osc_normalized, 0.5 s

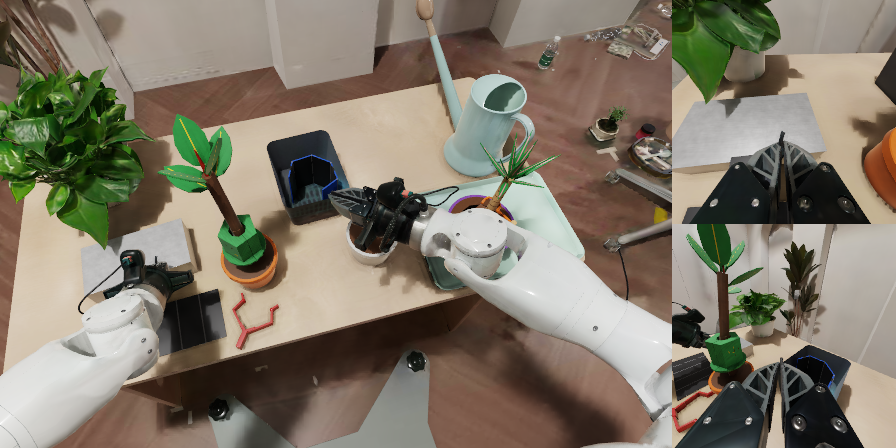R 494 -85 201, 65 73 -23, 75 -67 0, 0. L 492 271 74, 74 4 -67, 5 -100 0, 0. Camera 104 0 817, 48 -10 -87, -20 -98 0

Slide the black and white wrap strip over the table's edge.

[0.000, 0.000, 0.000, 0.000, 0.000, 0.000, 1.00, -0.165, -0.163, -0.119, -0.023, 0.364, 0.063, -0.16]
